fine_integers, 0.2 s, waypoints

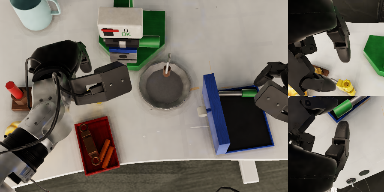R 296 -244 43, 20 48 -85, 97 -19 11, 24, tips 3 66 131, 2 100 126, -44 44 62. L 353 121 124, -4 -12 -99, -98 20 2, 39, tips 15 -57 131, 14 -102 134, -33 -36 59. Camera 65 55 777, 34 -6 -94, -18 -98 0
29585,-24353,4267,-21383,-18111,-6997,2448,325,6646,13069,155,9952,12573,-4359,4438,6214,35341,12064,12402,19205,-23483,1020,3859,1506,-5720,13127,1418,-10177,13407,-3275,-3633,5889

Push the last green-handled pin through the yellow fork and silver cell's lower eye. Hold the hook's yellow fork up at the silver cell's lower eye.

29607,-24759,4644,-21402,-18003,-7205,3069,333,6700,13056,160,9928,12567,-4359,4439,6204,35811,13167,9555,20132,-24137,-73,4448,1518,-5776,13117,1426,-10138,13400,-3275,-3633,5888
